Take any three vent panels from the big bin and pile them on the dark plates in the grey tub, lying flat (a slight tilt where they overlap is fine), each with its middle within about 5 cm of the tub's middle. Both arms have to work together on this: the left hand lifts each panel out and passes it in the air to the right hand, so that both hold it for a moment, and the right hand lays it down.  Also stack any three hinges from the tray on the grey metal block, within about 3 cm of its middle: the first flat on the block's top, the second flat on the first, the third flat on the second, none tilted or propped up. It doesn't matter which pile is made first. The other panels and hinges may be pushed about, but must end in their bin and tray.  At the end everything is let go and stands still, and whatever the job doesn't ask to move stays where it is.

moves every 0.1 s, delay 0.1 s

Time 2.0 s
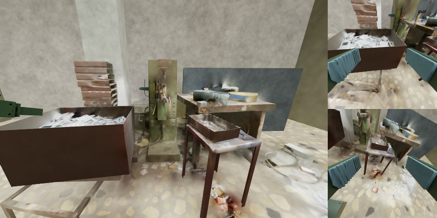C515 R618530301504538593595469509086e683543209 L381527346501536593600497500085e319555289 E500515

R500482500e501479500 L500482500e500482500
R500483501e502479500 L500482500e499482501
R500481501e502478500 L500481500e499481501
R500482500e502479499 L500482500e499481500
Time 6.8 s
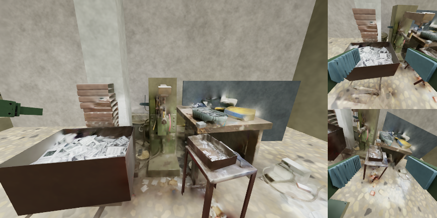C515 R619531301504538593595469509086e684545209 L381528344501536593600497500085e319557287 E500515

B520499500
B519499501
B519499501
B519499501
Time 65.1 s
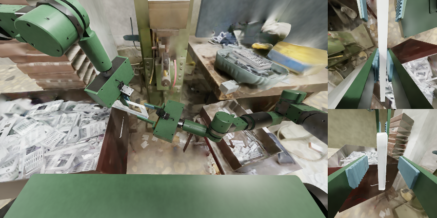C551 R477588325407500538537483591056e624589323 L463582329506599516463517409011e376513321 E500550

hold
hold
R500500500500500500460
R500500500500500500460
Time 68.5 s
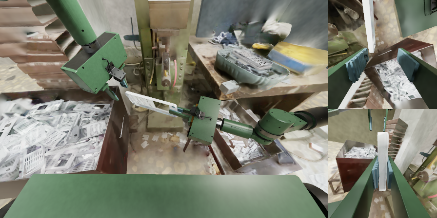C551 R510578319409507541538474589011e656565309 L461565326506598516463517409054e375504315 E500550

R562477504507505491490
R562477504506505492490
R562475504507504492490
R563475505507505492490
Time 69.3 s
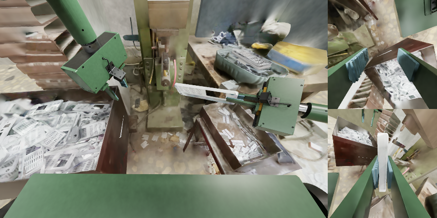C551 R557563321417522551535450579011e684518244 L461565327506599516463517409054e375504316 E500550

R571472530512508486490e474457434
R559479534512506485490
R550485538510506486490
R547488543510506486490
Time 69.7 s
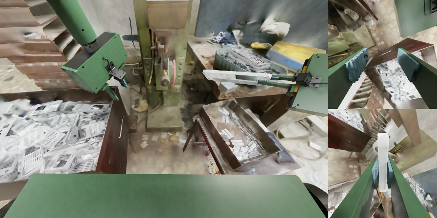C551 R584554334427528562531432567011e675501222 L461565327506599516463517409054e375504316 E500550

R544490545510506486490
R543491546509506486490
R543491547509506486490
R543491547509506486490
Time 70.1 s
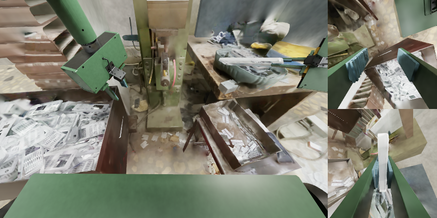C551 R603549353440532573520418553011e672495226 L461565327506599516463517409054e375504316 E500550

R543491546509506486490
R543491546510506486490
R543491547510506486490
R543492547509506486490
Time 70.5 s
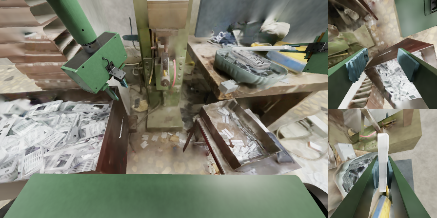C551 R621545373453532582505408539011e671493236 L461565327506599516463517409054e375504316 E500550

R543492547509506486490
R527501546507504490490
R510510546504502494490
R498520537501501498490
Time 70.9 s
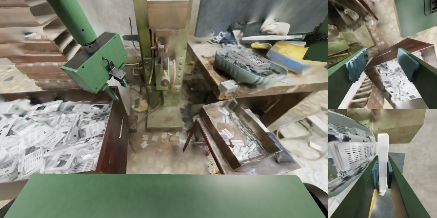C551 R635542393465529589491404528011e671494249 L461565327506599516463517409054e375504316 E500550

R493524527
R495523514
R499520505
R500515501
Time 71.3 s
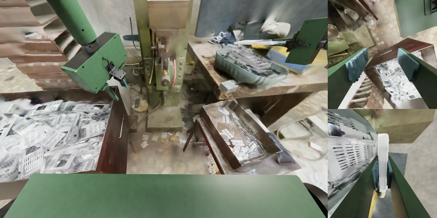C551 R633551402465529589490404527011e672500260 L461565327506599516463517409054e375504316 E500550

R500512500
R500508500
R500505500
R500502500
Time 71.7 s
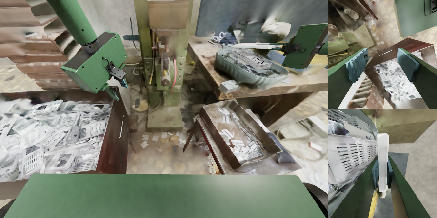C551 R634555403465529589490404527011e674503261 L461565327506599516463517409054e375504316 E500550

hold
hold
hold
R500500500500500500540
R500500500500500500540
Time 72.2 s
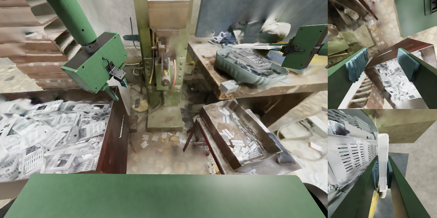C551 R633556403465529589490404527011e674503261 L461565327506599516463517409054e375504316 E500550

R500500500500500500540
R500500500500500499540
R500500500500500500528
R501501500500500500511
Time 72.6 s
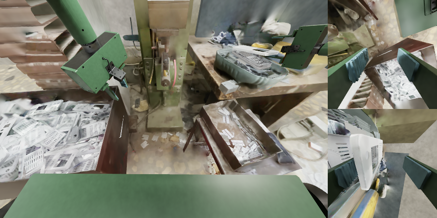C551 R634556403466529589490404527075e674503261 L461565327506599516463517409054e375504316 E500550

hold
hold
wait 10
R501500496
R503500492
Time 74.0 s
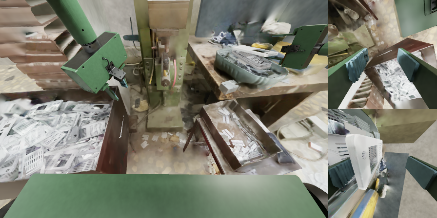C551 R634556402466529589490404527086e674503261 L461565327506599516463517409054e375504316 E500550

R506499485
R508499479
R510499474
R511499472
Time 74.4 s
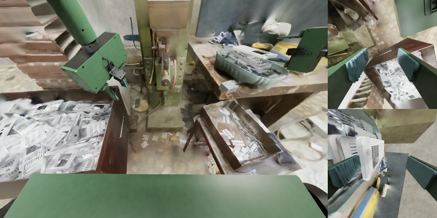C551 R636556395466529589490404527086e676503254 L461565327506599516463517409054e375504316 E500550

R510501463498498497500
R508503455495495495500
R504507446491490490500
R500510440489486486500
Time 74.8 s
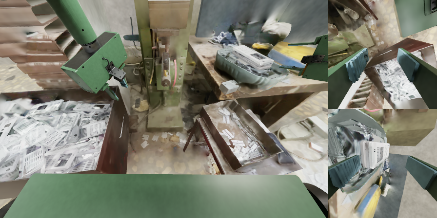C551 R640558378462537585482407532086e676500239 L461565327506599516463517409054e375504316 E500550

R499511438488485484500
R499512438487485484500e473469473
R495517441486485484500e472469483
R492523445485484483500
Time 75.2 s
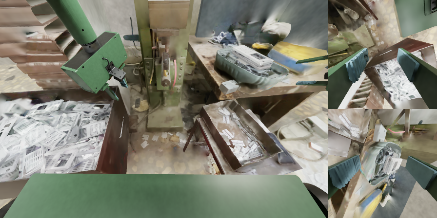C551 R639565352456561566454421542086e667488227 L462565327506599516463517409054e375504316 E500550

R486535456485484483500
R480543466486484483500
R474551474486484484500
R472554481485484484500
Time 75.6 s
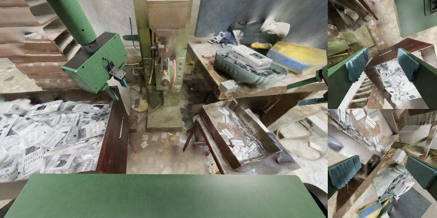C551 R632580335461582541428445542086e656478234 L462565327506599516463517409054e375504316 E500550

R471556483485484484500e458478572
R472556483486485484500
R472556483486485484500
R471556483485484484500
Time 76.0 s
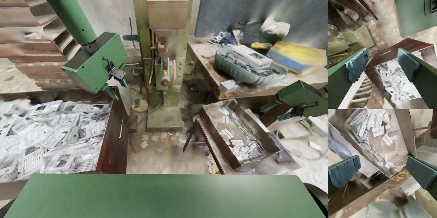C551 R620603328476596516409472532086e638471262 L461565327506599516463517409054e375504316 E500550

R472555483486485484500
R474555483487485485500
R483551487491490490500
R491547490494494494500
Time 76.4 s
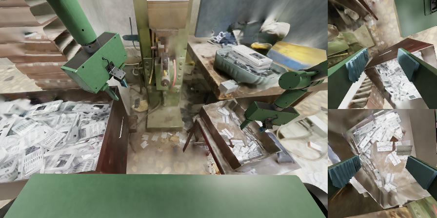C551 R608626322495600494401496515086e612475293 L461565327506599516463517409054e375504315 E500550

R496536493497498497500
R499528495
R500519498
R500513498
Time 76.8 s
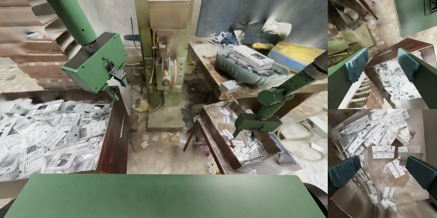C551 R607640319499600490401501512086e603485307 L462565327506599516463517409054e375504316 E500550

R500506499
hold
hold
hold
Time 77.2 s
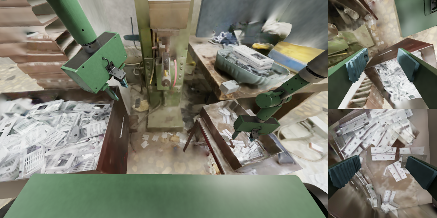C551 R607642319499600490401501512086e602488310 L462565327506599516463517409054e375504316 E500550

R500505499500500501487
R499509497501500501487
R498515496500500500494
R498519495
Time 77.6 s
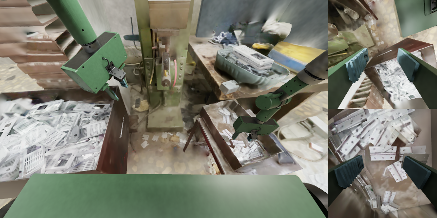C551 R606645318499600491401500512075e602490311 L462565327506599516463517409054e375504316 E500550

R499516495
R500511498
R500506499
R500502499
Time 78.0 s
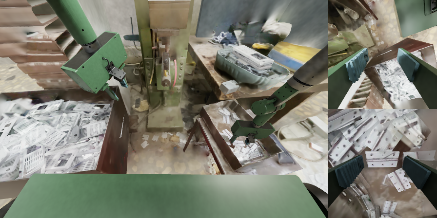C551 R606650317499600490401500511074e600495316 L462565327506599516463517409054e375504316 E500550

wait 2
R500501500
R500503500
R500502500
R500502500
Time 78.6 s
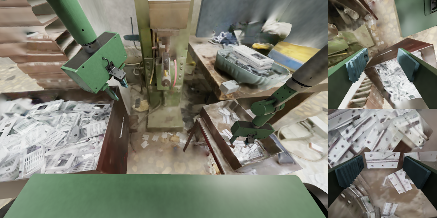C551 R606651317499600490401500511074e599495316 L462565327506599516463517409054e375504316 E500550

R500503500
R500502500
R500502499
R500503500
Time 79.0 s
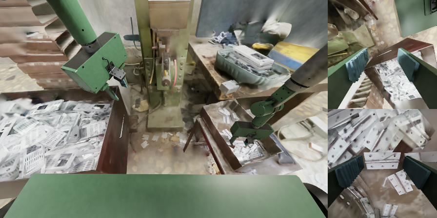C551 R606652317499600490401500511074e599496317 L462565327506599516463517409054e375504316 E500550

R500502500
R500502500
R500503500
R500502499
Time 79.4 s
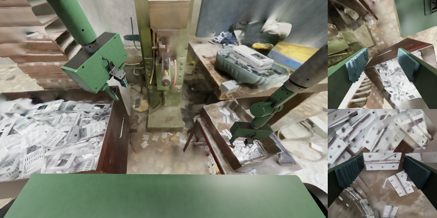C551 R606653317499600490401500511074e599497318 L462565327506599516463517409054e375504316 E500550

R500500500
hold
R500499499
hold
R500498500
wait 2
R500500500500500500478
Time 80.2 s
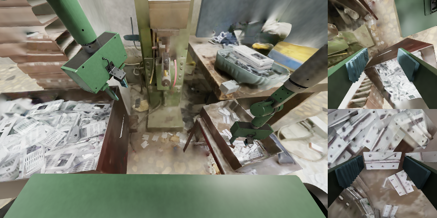C551 R606653317499600490401500511074e599497317 L462565327506599516463517409054e375504316 E500550

R499500500500500500478
R500500500500500500490
R500500500500500500491
R500500500500500500491
hold
R500493500
R500486501
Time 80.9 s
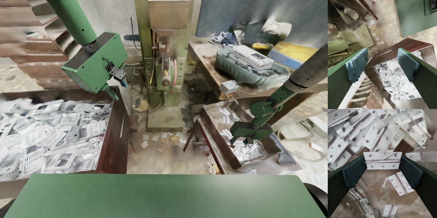C551 R606652317499600490401500511062e599496317 L462565327506599516463517409054e375504316 E500550

R500475503
R500466504
R500458507501502500490
R500453509501504500490
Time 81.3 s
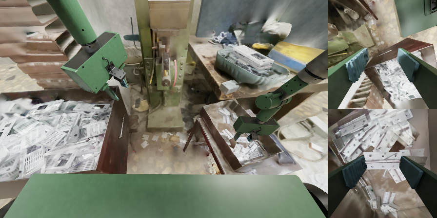C551 R606641318499600490401501512062e602486308 L462565327506599516463517409054e375504316 E500550

R501449514501512500490
R501447518502519499490
R500452521503524498490e489474466
R501458522503526498490
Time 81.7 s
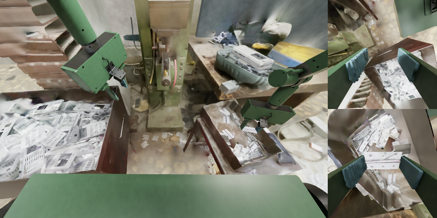C551 R607620323499600492405501533062e604473292 L462565327506599516463517409054e375504316 E500550

R501461521502526499490
R501461521502527499490
R500461526503527498490e476491486
R499462530503526498490e473494491
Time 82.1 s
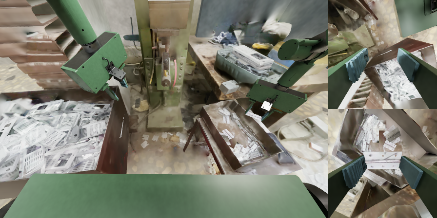C551 R607603332498600495426502567062e597467284 L462565327506599516463517409054e375504316 E500550

R494469542502523499490
R491475552501520499490
R488487557501513499490
R486496559501508499490
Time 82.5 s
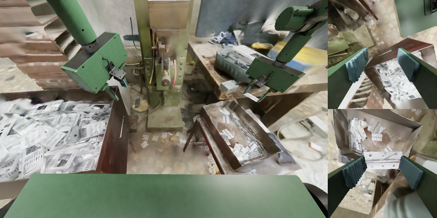C551 R604591352499600499451500587062e589469287 L462565327506599516463517409054e375504316 E500550

R486500560500506499490
R486501560500505500490
R487508552500505500490
R489515544500505500490
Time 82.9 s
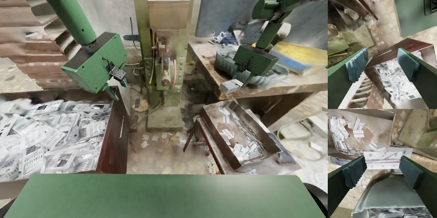C551 R599590374500600500459500591062e585479301 L462565327506599516463517409054e375504316 E500550

R494519524
R499521506
R500516499
R500510500
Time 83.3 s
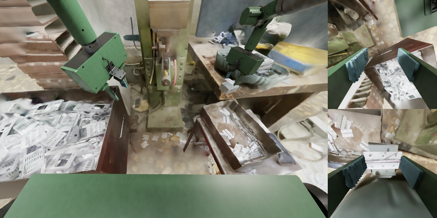C551 R596597386500600500464499593062e585488311 L462565327506599516463517409054e375504316 E500550

R500505500
hold
hold
hold
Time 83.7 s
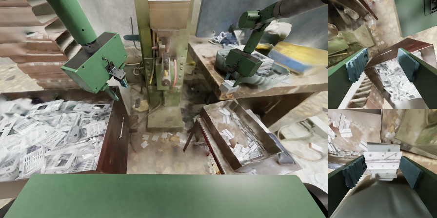C551 R597599386500600500464499593062e585489311 L462565327506599516463517409054e375504316 E500550

R500501500
R500502500
R500503500
R500504500
R500504500
R500503500
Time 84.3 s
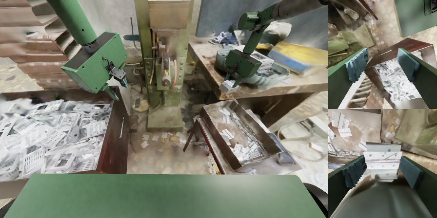C551 R597600386500600500464499593062e585490312 L462565327506599516463517409054e375504316 E500550

R500503500
R499503500
R499504500
R500504500
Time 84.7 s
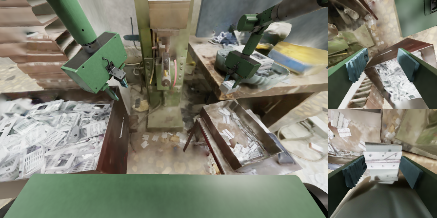C551 R597602386500600500464499593062e585490312 L462565327506599516463517409054e375504316 E500550

R500503500
R500500500
hold
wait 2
R500500500500500500515
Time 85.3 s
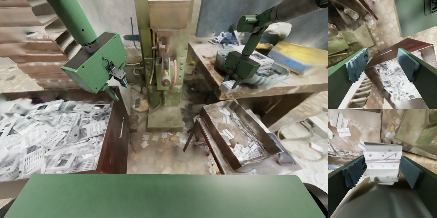C551 R596602386500600500464499593062e585490312 L462565327506599516463517409054e375504316 E500550

R500499500500500500515
R500500500500500500507
hold
hold
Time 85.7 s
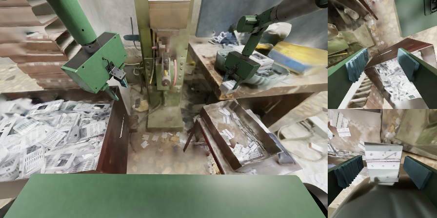C551 R596602386500600500464500593076e585490312 L462565327506599516463517409054e375504316 E500550

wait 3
R500497500
R500496499
R500485500
R500473500
R502464491
R504461482
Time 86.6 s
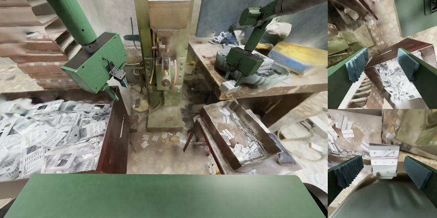C551 R596595385500600500463500593076e585487309 L461565327506599516463517409054e375504316 E500550

R509476463
R513494447
R514501441
R514501441500499500500
